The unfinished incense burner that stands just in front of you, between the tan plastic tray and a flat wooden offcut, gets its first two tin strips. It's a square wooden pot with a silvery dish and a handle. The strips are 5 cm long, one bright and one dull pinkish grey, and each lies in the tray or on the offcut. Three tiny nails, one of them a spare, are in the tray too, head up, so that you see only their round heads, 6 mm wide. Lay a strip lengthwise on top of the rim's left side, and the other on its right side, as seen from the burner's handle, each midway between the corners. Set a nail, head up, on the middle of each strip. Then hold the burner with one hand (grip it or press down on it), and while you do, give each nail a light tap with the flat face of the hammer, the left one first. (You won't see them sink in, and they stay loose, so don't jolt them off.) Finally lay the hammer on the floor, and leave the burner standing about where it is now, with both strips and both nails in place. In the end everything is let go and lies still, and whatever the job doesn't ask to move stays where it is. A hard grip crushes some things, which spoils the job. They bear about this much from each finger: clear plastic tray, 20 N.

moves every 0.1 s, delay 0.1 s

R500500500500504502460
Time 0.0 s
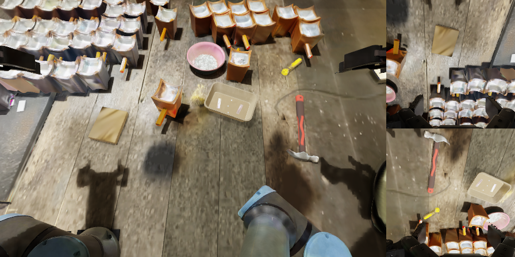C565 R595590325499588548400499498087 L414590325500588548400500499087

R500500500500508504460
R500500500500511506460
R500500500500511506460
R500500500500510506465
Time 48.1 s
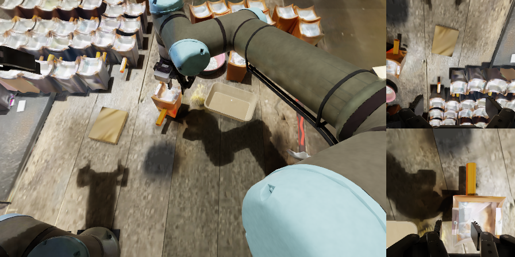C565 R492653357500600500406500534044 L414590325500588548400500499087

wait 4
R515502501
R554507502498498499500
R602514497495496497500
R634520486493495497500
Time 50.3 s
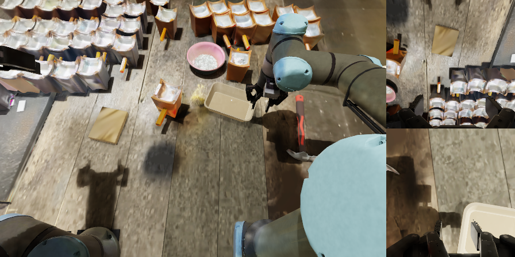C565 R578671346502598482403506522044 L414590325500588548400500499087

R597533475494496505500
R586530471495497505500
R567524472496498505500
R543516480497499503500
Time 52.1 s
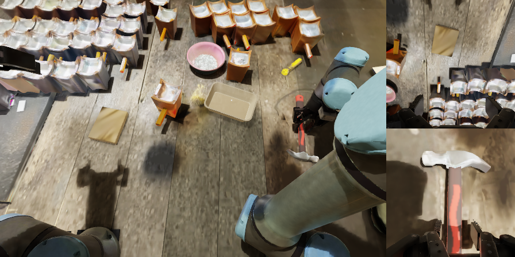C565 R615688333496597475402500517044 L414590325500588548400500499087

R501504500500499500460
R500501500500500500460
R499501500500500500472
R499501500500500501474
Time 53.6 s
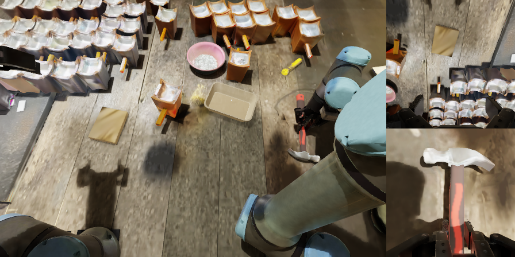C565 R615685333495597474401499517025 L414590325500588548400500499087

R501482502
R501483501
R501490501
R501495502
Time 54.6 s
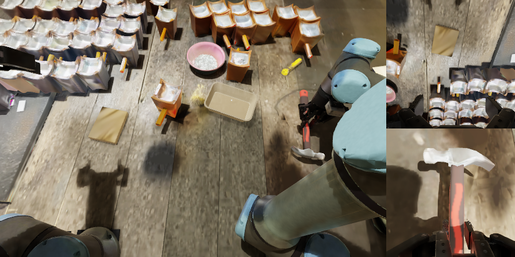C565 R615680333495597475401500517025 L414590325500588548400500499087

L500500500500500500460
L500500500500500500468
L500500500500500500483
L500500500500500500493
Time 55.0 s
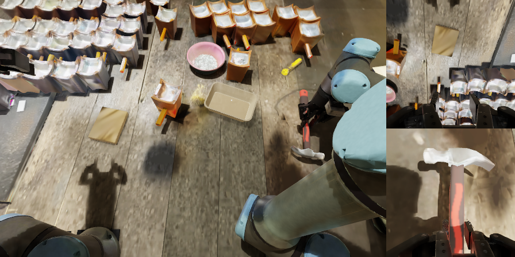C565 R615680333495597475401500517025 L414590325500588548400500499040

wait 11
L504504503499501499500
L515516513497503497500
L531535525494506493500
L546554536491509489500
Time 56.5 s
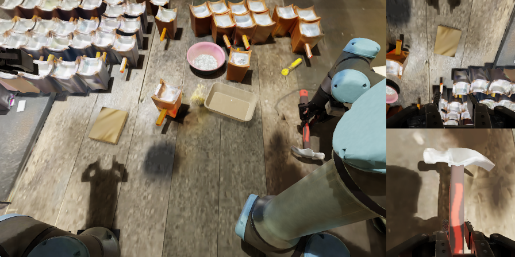C565 R615680333495597475401500517025 L417593327503588547400502501040

L557570540489511485500
L563582539488513482500
L565590533487514480500
L563593525487514478500
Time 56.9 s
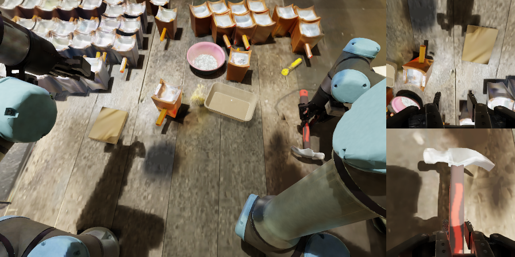C565 R615680333495597475401500517025 L437618341525591532403522514040

L558591514488513477500
L551586503489512476500
L543575494490511477500
L535563489491509479500
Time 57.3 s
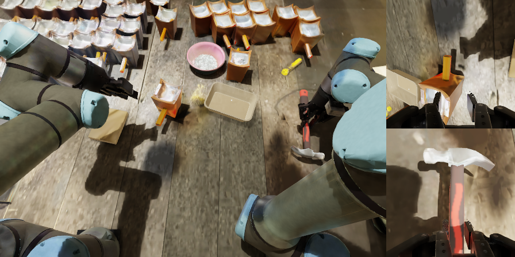C565 R615680333495597475401500517025 L460653345558581511419554524040

L526549486493507482500
L518536486495504486500
L510521490497502491500
L505510495499501496500
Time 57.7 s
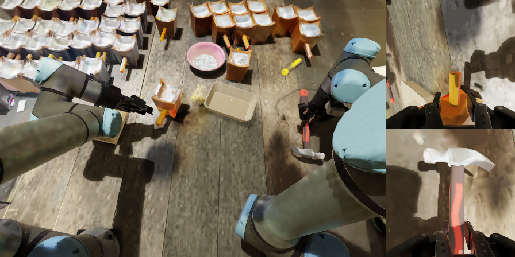C565 R615680333495597475401500517025 L467667340572569501433570524040

L501503498
hold
hold
hold
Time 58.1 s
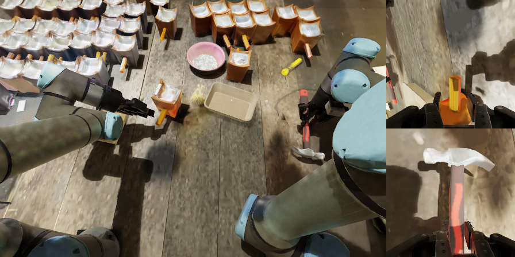C565 R615680333495597475401500517025 L468668340573568501434571524040

hold
L506506501
L519520502
L531533502
L529532500
L516518499
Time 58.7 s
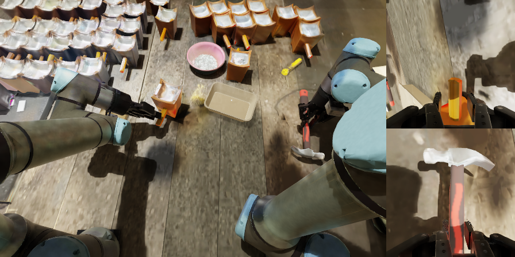C565 R615680333495597475401500517025 L474675341573568501434571525040

L504506499
hold
hold
hold
L500501500500500500460
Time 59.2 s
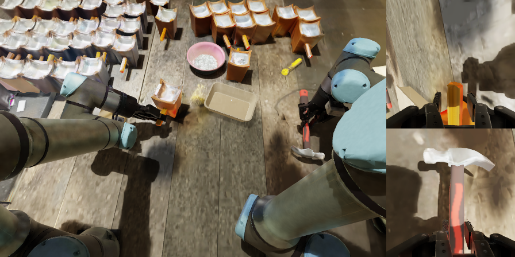C565 R615680333495597475401500517025 L477677340573568501434571524040

L500501500500500500460
L500500500500500500461
L500500500500500500475
L500500500500500500485
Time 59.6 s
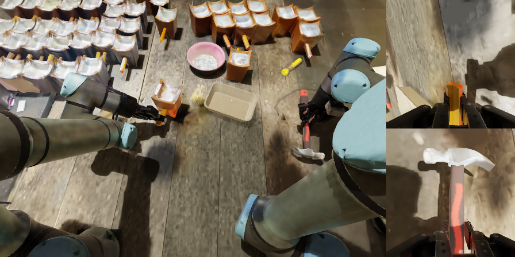C565 R615680333495597475401500517025 L477678340573568501434571524016

L500500500500500500485
L500500500500500500485
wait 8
R499499501501501499490
R494496506505504497490
R488490513511508494490
R479483519517513492490
R473477523523516492490
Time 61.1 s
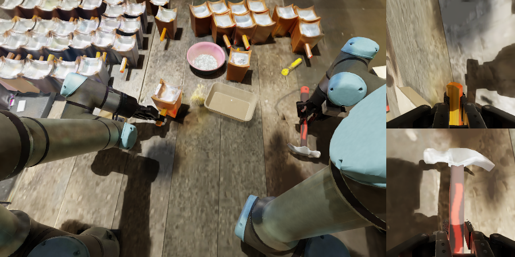C565 R612677337500599486403503525025 L477678340573568501434571524015

R466471524527518493490
R462464524531519495490
R457458521532519498490
R454454517533518501490
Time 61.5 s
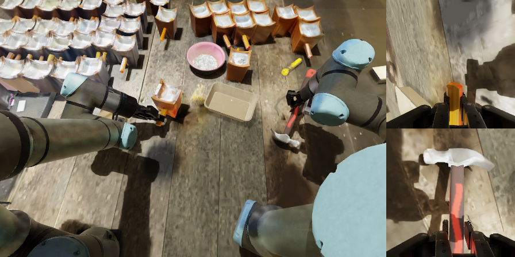C565 R599665346508597521412497547025 L477678340573568501434571524015

R452452511533516504490
R453452505532514507490
R457456499528511509490
R463462495523508509490
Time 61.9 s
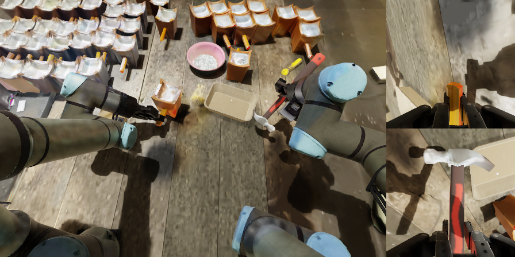C565 R584650349509585552422474556025 L477678340573568501434571524015

R471470494518506507490
R481481495511503505490
R492491498505501502490
R498498499
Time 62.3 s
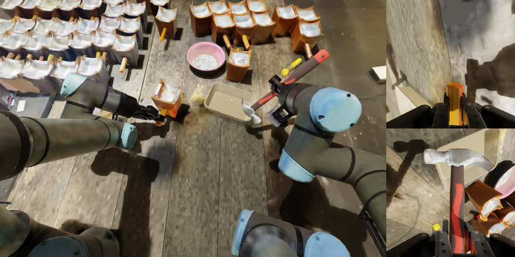C565 R574641347506573568428456554025 L477678340573568501434571524015

hold
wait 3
R500500501
R497498506502501501490
R493496513504501502490
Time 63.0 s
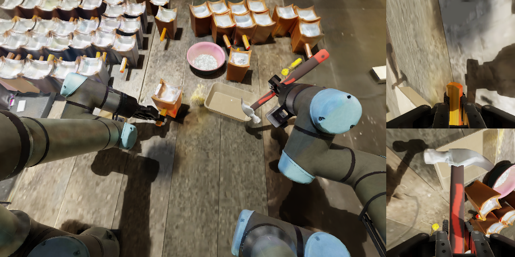C565 R574640347506573568428456554025 L477678340573568501434571524015

R488492521507502504490
R484491526509502505490
R479490530510502506490
R474490533512502508490
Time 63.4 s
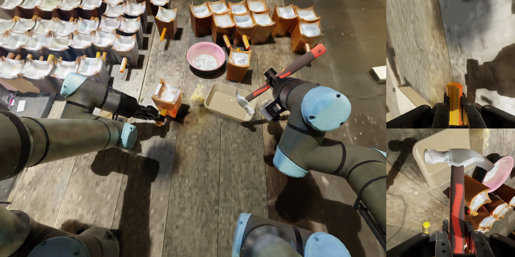C565 R569638356504566575432446550025 L477678340573568501434571524015

R468489535513501510490
R463491534514501512490
R457492533514500513490
R452495530514500514490
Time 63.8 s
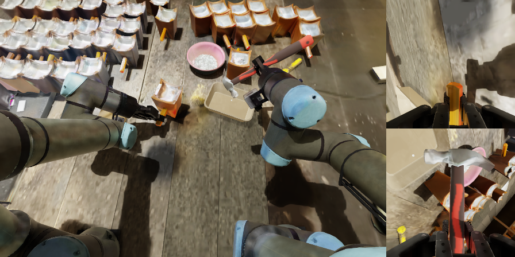C565 R556634368497552585441430541025 L477678340573568501434571524015

R448496526515499516490
R446499520514498517490
R444501513514497519490
R444504507513497519490
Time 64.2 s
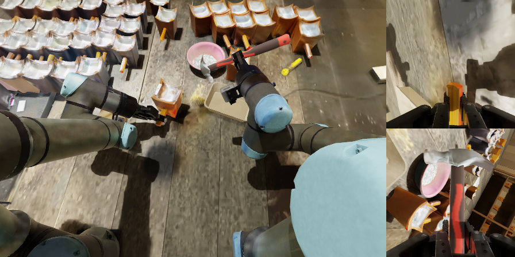C565 R537634376487534593457413526025 L477678340573568501434571524015

R444506500512496520490
R447508495510495519490
R450508490509494518490
R455509487508494517490
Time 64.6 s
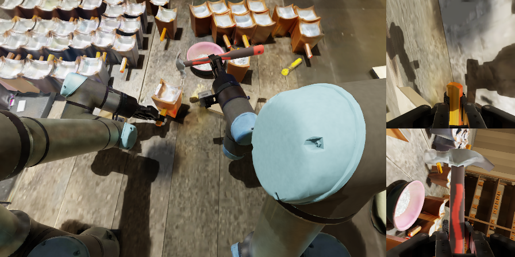C565 R520636376477518596476404512025 L477678340573568501434571524015

R460509484507495516490
R467509484506495514490
R473508485505496511490
R481506488503497508490
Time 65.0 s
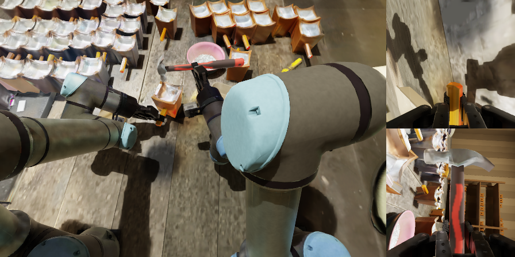C565 R506639370468504595494400503025 L477678340573568501434571524015

R488504492502498505490
R495501497
hold
hold
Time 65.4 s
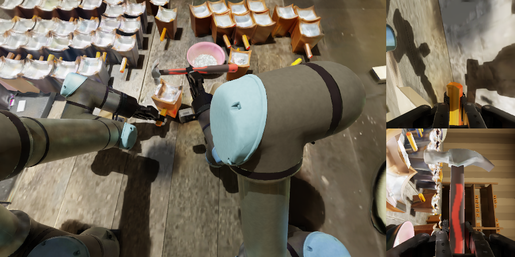C565 R503640367466500594500400500025 L477678340573568501434571524015

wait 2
R500506499
R500512499
R500516498
R500514499
R501512499
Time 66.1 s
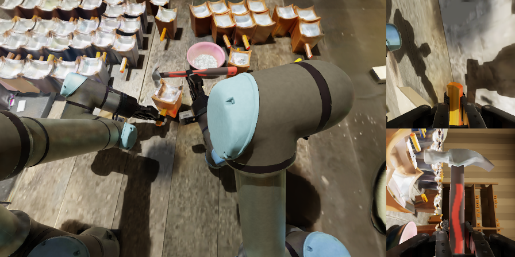C565 R502644367466500594500400500025 L477678340573568501434571524015

R501511499
R501510499
R501500500
R500491500
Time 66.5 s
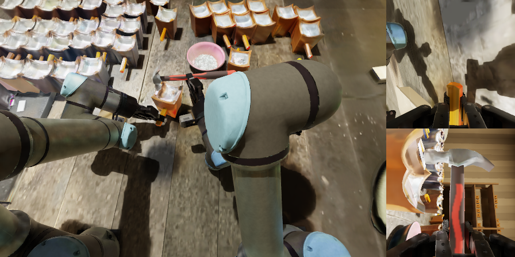C565 R503647367466500594500400500025 L477678340573568501434571524015

R500485500
R501482500
R501482500
R501488500
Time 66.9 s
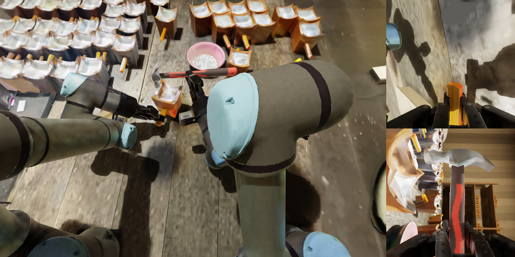C565 R502643367466500594500400500025 L477678340573568501434571524015

R501495500
R501500500
hold
R500506500
R500512500
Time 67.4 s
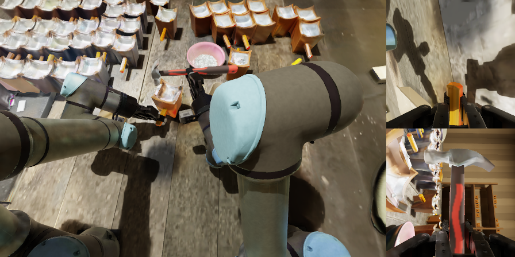C565 R503641367466500594500400500025 L477678340573568501434571524015

R500516500
R500515500
R500513500
R500513500
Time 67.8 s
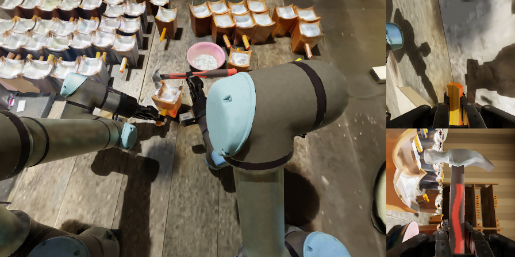C565 R503646367466500594500400500025 L477678340573568501434571524015

R500510500
R500500500
R500492501
R500485500
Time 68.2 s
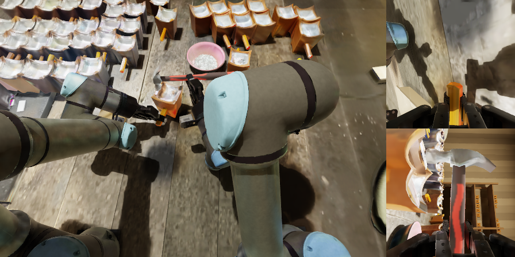C565 R503648367466500594500400500025 L477678340573568501434571524015

R500482500
R500482500
R500485500
R500491500
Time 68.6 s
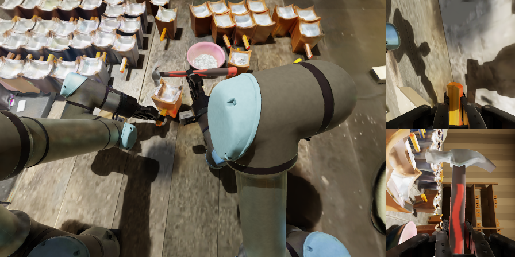C565 R503642367466500594500400500025 L477678340573568501434571524015

R500497499
hold
hold
R513501497
R540502489
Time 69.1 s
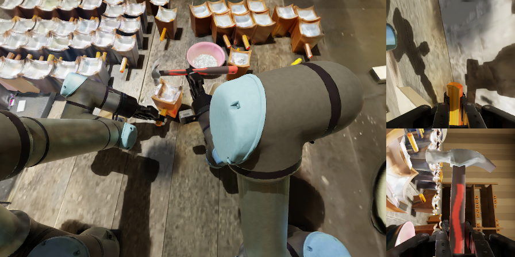C565 R503641366466500594500400500025 L477678340573568501434571524015

R563503480
R557501479
R530499487
R508499496
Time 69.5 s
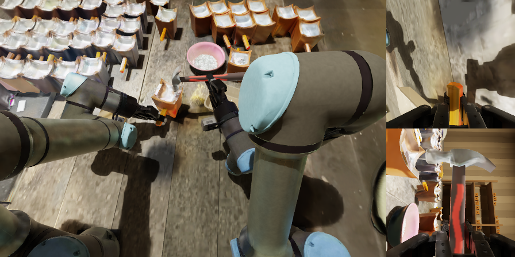C565 R521642361466500594500400500025 L477678340573568501434571524015

hold
hold
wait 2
R500506500
R500512500
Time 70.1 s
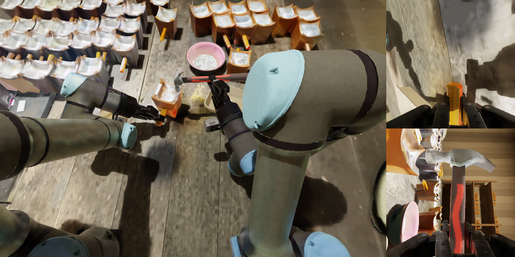C565 R521641360466500594500400500025 L477678340573568501434571524015

R500516500
R500514500
R500513500
R501512500
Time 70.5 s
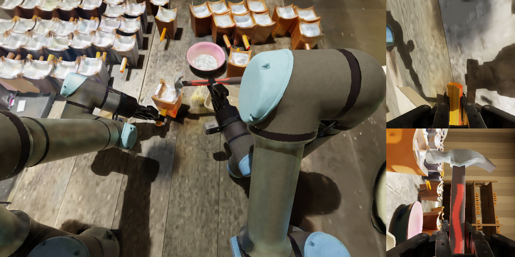C565 R521646360466500594500400500025 L477678340573568501434571524015

R501510500
R500500500
R500492501
R500485501
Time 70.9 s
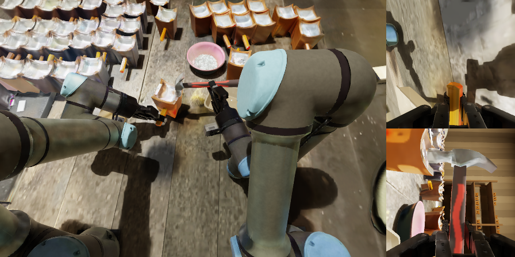C565 R522648360466500594500400500026 L477678340573568501434571524015

R500483500
R500483500
R500487500
R500492500
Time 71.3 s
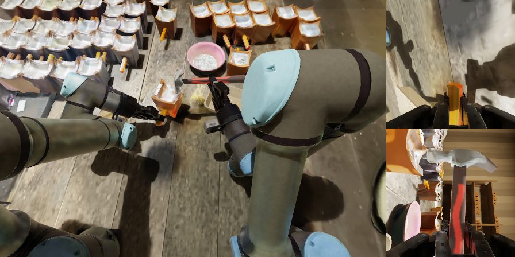C565 R522642360466500594500400500026 L477678340573568501434571524015

R500498500
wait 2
R500499501
R503499503499501499490
R507499506498501497490
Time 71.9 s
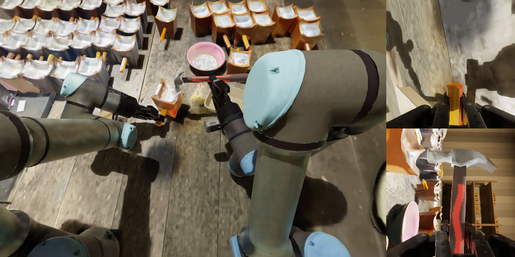C565 R522641360466500594500400500026 L477678340573568501434571524015

R512498509497503495490
R515498511496503493490
R518497512495504491490
R523497513494505489490
